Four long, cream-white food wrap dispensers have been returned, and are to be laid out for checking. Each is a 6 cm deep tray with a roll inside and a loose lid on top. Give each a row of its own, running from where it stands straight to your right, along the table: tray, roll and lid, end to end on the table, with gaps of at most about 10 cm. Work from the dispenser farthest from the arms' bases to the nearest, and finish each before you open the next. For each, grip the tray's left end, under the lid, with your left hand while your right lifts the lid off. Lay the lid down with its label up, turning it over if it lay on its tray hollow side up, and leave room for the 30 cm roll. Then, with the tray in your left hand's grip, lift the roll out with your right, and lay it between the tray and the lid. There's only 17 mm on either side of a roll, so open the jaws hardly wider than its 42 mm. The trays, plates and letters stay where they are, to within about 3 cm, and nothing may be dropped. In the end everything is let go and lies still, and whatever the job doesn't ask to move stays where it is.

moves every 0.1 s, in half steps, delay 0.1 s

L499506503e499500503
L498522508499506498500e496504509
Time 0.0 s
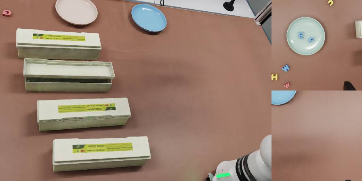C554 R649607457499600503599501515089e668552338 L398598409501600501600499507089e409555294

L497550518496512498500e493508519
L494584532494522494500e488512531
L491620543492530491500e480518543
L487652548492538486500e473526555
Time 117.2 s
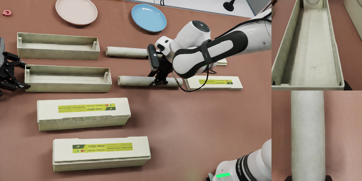C554 R592718414485599496482501598042e653566360 L472717391585550516518500402081e355611319

R497500511
R497500511
R498502508
R499504506
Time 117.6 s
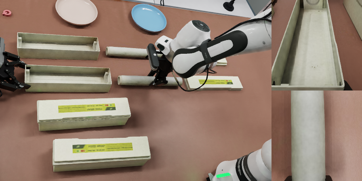C554 R592718415485599497481500598042e653566361 L472717391585550516518500402081e355611319

R498504501
R500504500
hold
hold
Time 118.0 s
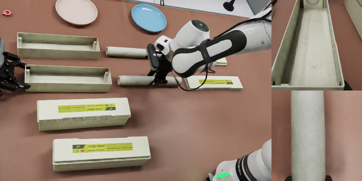C554 R592719415485599496480500598042e653566361 L472717391585550516518500402081e355611319

hold
hold
R500498500502500499540 L501500502500498500514
R500498500502500499540 L501500502500498500509
R502498499500500500540 L501500502500500500509
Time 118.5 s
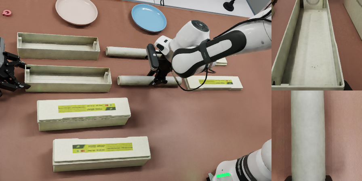C554 R592719415485599497480500598048e653566361 L472717391585550516518500402084e355611319

R501498497499502498540 L501498502500500500505
R502476496499502498527 L478484499
R502454496499502498513 L456470497
R501426494 L436456488
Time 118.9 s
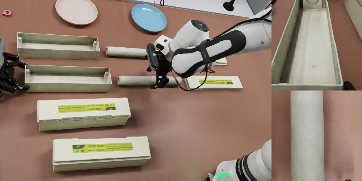C554 R592718416485599497480499598088e653566361 L472717391585550516519499402089e354611318

R503402489 L422444477
R496388479 L432440451
R493382469 L443446427499504506500
R480394456497504502500 L470456406498506508500
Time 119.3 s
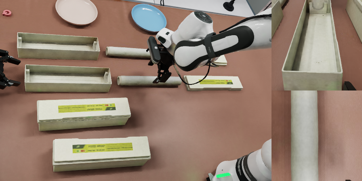C554 R590708417485599498479499598088e654562355 L463711390586546519522500402089e349609311

R471406445495504503500 L490468393496506509500
R461430433495502503500 L502476390497506511500
R455450424493502504500 L506482395497504511500
R448470419493504504500 L505482398497502511500
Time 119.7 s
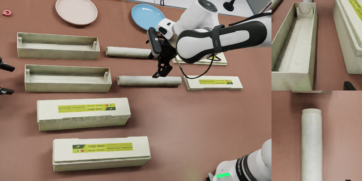C554 R582694411483599498478498597088e655557345 L464706375587546518521500402089e344605301

R444482417493506504500 L503484402499502510500
R441490416495506503500 L504484404498502508500
R439492420496506505500 L506486404498500508500
R436494424497506507500 L519496413498500508500
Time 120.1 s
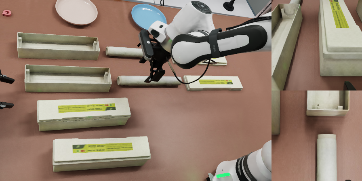C554 R572693401482598496478500597089e653556342 L466704362586548518521500402089e342604295

R436496427497506507500 L533502421499500506500
R436500427497506507500 L549510446
R434502428495504508500 L562514471
R430506428495504508500 L564520493
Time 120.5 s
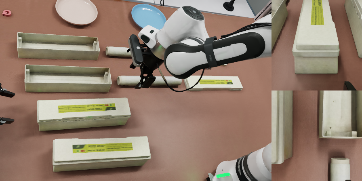C554 R563692393480598497478499597089e651556341 L470705351584551518521500402089e341606294

R428510429494504506500 L563524506
R426512430494504506500 L545518512
R424512434494504506500 L525512517
R420512439494504506500 L510508520
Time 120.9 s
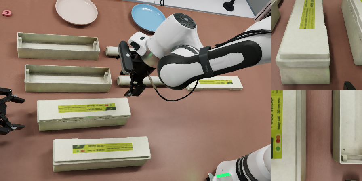C554 R551692381477597496478499598089e648557340 L478708349585550517520500402089e341616301

R418512440494504506500 L499506517
R419512442494502506500 L497506514
R424512446496502505500 L497506511
R440510460496502505500 L499504510
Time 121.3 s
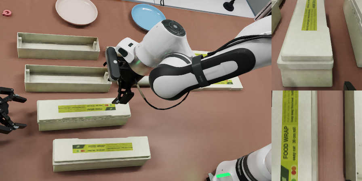C554 R542692373474597495478499598089e644558341 L478708350585550518521500402089e341618302

R448510466 L501502506
R458510474 L504500502
R461510479 L504500500
R465508482 L504500500
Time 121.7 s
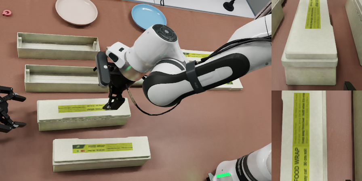C554 R535693367473596494478499597089e641560342 L478709352585550518521500402089e341618302

R473508486
R477508489497504502500
R480508491
R480508491
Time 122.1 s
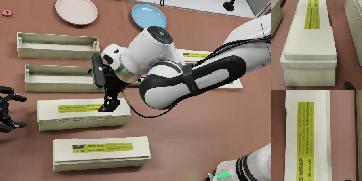C554 R531693365472596494478499597089e639561342 L478709351585550518521500402089e342618303

R478508488
R477508486
R481508488
R485506495
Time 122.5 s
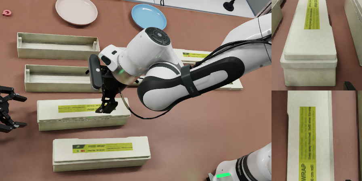C554 R529693363472596494478500598089e638562342 L478709352585550518521500402089e342618303

R490506499
R492506503
R494506501
R494508499
